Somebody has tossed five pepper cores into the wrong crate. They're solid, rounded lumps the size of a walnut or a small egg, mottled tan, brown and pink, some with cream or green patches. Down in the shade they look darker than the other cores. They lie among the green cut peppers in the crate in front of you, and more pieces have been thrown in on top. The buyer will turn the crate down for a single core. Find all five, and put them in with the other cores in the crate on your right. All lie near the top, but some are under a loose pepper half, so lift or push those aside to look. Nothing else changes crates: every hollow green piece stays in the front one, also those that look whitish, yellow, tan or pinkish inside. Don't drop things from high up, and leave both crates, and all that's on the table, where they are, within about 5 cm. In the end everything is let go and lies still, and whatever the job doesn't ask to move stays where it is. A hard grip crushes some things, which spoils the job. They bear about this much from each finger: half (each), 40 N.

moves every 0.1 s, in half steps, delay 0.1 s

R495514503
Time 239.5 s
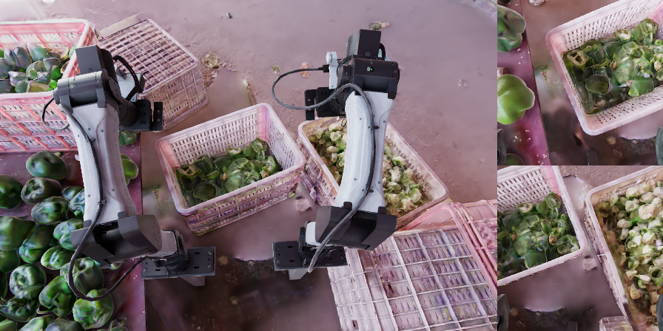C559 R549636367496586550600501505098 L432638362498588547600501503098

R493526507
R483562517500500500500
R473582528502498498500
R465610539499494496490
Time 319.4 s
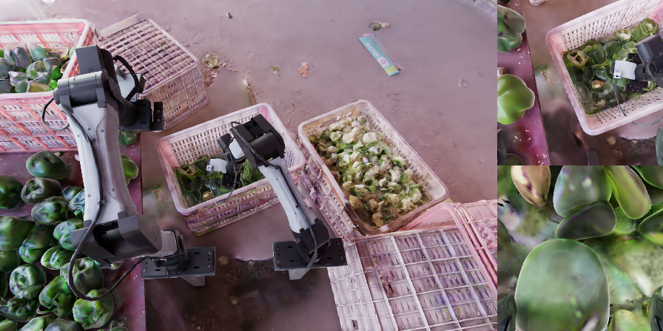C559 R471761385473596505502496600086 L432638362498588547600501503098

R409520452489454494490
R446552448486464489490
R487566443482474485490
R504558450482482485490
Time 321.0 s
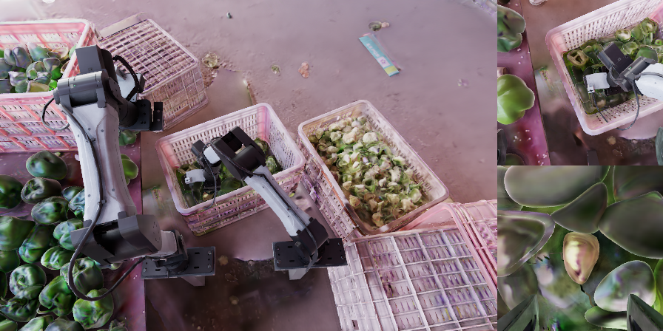C559 R455766378477597493477502597060 L432638362498588547600501503098

hold
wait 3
R501506496504510499500
R499510492510518500500
R499522484521538497495
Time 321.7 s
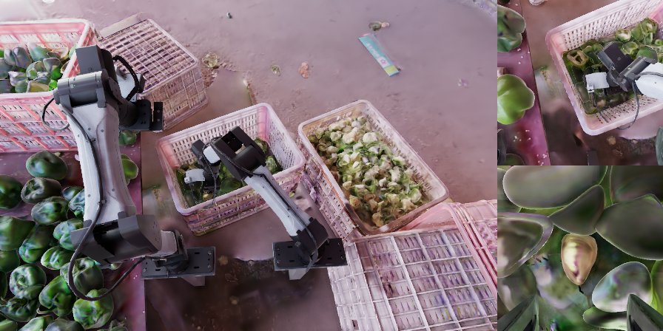C559 R455767377477597493478502598060 L432638362498588547600501503098

R491526482535554496495
R477512502545560499490
R461494526552562507492
R459476550549554512495
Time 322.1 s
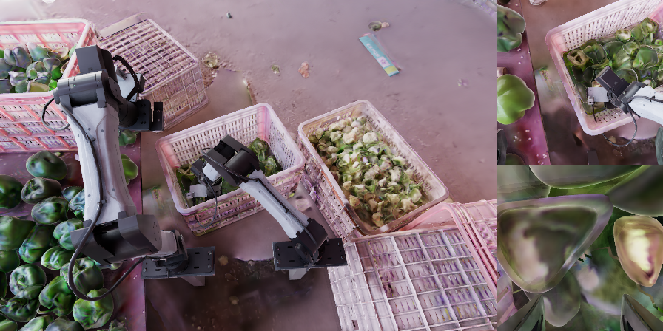C559 R459777364486599503497496600048 L432638362498588547600501503098

R466470555542546513500
R472466556533534512500
R475464551527524511500
R475464542523516510500
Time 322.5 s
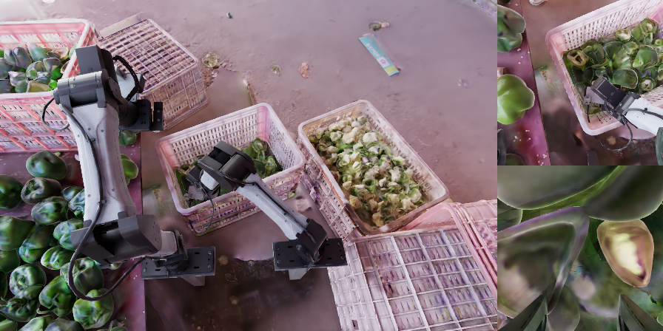C559 R458777367487598515512487598047 L432638362498588547600501503098

R475466538521510510500
R476466535519508509500
R476466535519508509500
R479468529515506509500
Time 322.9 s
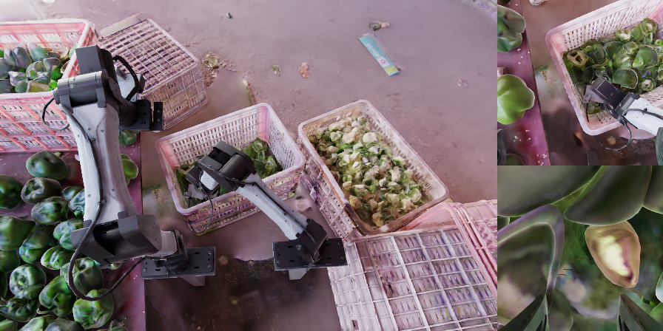C559 R457777369487597519515483597047 L432638362498588547600501503098

R482472523511504508500
R487480516507502505500
R495492505
hold
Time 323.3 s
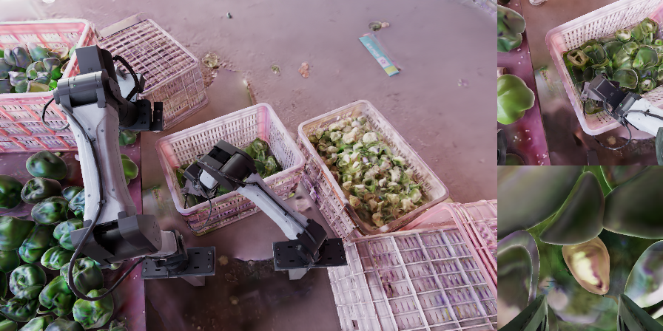C559 R454773372483595525517478596047 L432638362498588547600501503098

R505506495
R503504496
R503502496
R503502496
R503504496
R503504496
R503502496
R503502496
R503502496
R503502496
R503502496
R503502496
R503502496
R500502498
hold
R500506502
R497512506
R495514507
R494520511
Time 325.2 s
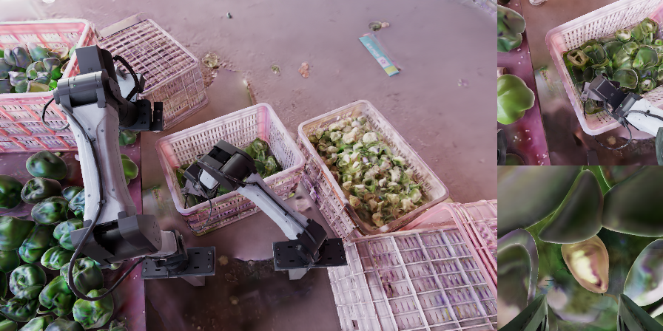C559 R454772372483595525518478596047 L432638362498588547600501503098

R496528510
R501538506
R511542498497500495500
R515544496495500493500
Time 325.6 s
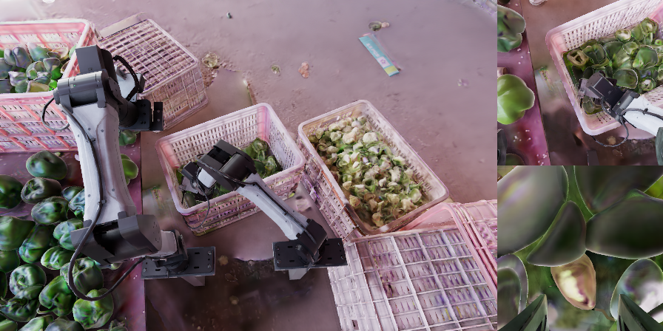C559 R451772375481594527518476595047 L432638362498588547600501503098

R515544496495500493500
R512544500495500495500
R512546500497500495500
R512548498497500495500
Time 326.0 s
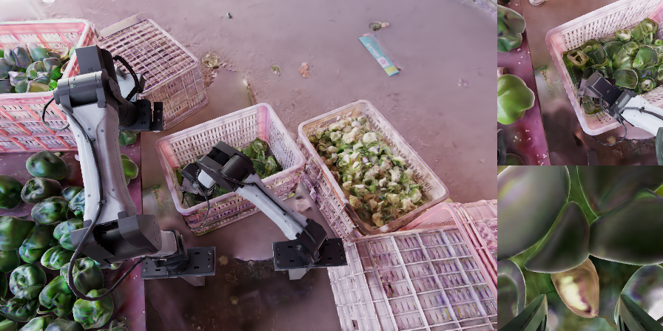C559 R450775375481595527518477596047 L432638362498588547600501503098

R512546498497500495500
R512546500497500495500
R510544502
R510544502
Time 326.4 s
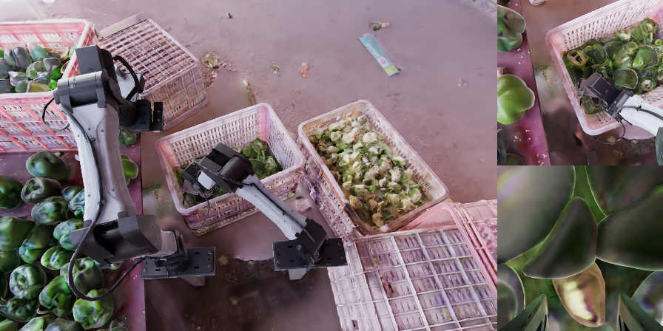C559 R450778375482595526518477596047 L432638362498588547600501503098

R510544500497500495500
R512546500497500495500
R512542500497500495500
R515536496495500495500
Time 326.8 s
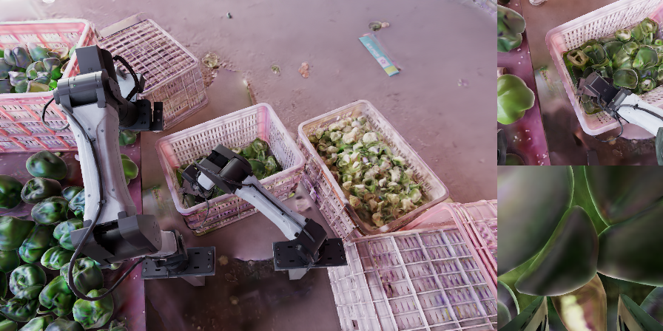C559 R449780376482595527518477596047 L432638362498588547600501503098

R515532494495498495500
R515530494497498495500
R515530494497498495500
R515530494497500495500
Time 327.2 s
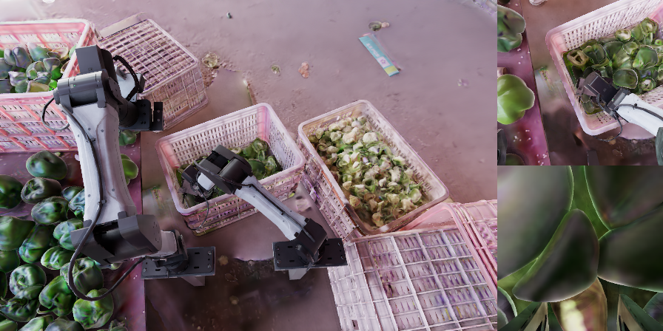C559 R449781376482595527518477596047 L432638362498588547600501503098

R515526494495500495500
R511516498
R506504503
hold
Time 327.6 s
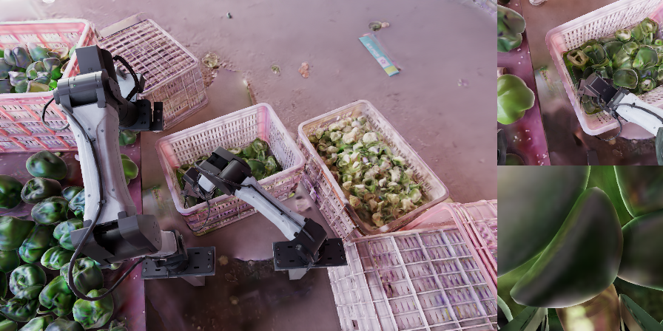C559 R451784375483595525517478596047 L432638362498588547600501503098

hold
hold
hold
R498500500500500500495
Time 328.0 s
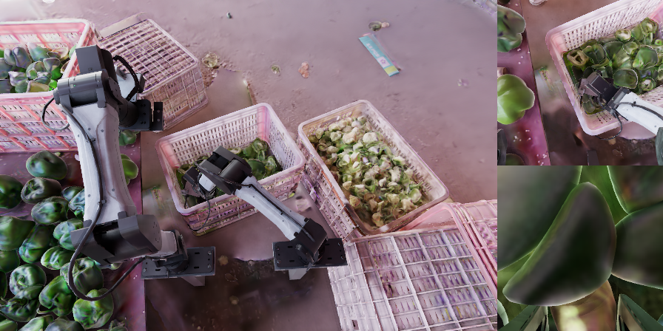C559 R451784375483595525517478596047 L432638362498588547600501503098

R498500500500500500495
R498500500502500500490
R500500500500500500490
R500500498500500500490
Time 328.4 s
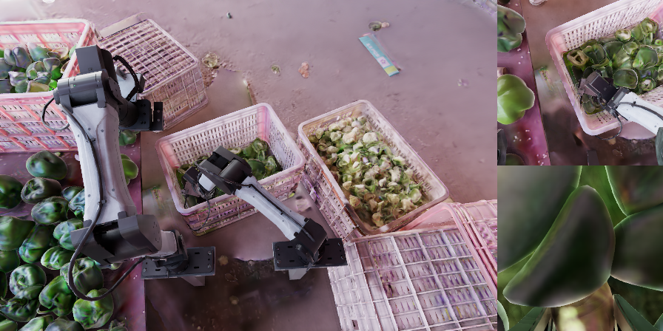C559 R451784376483595525517478596037 L432638362498588547600501503098

R500500498500500500490
R500500498500500500495
R500500498500500500495
R500500498500500500495
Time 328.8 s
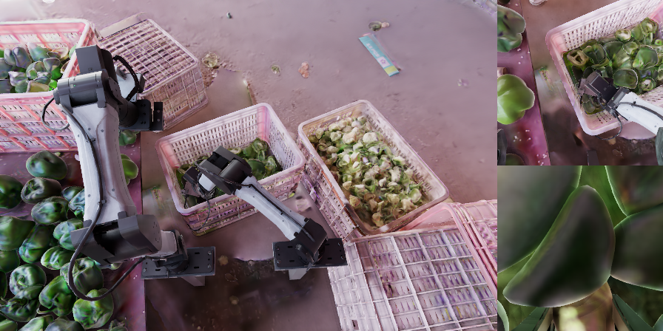C559 R451784376483595525517478596037 L432638362498588547600501503098

R500500498500500500505
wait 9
R505492497
R505484495
R508460489
R511436486
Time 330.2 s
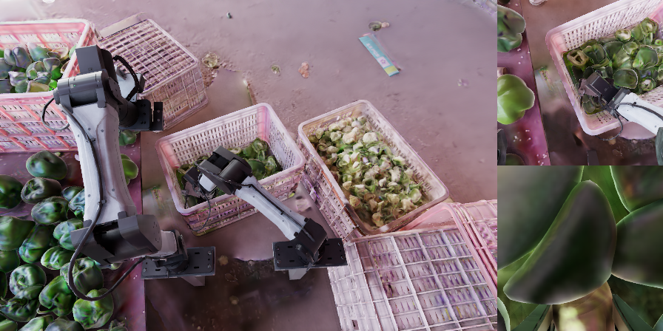C559 R452783375483595525517478596037 L432638362498588547600501503098

R520410489500504498500
R525396498500506500500
R542376515500514502500
R552360527499518504500
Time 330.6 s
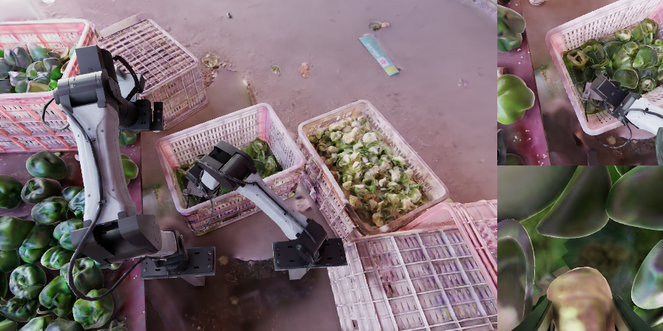C559 R457772371485596523517479596037 L432638362498588547600501503098

R576350543499524504500
R591348548499528504500
R600356547499528506500
R606364542497526506500
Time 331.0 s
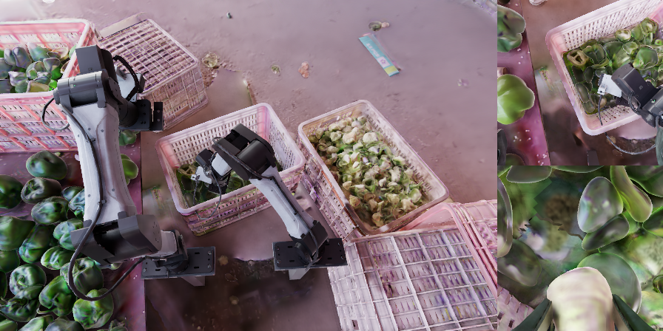C559 R473751377488596524530480593037 L432638362498588547600501503098

R617376542495534505500
R625386539491544505500
R634398537489552504500
R638408533487558506500
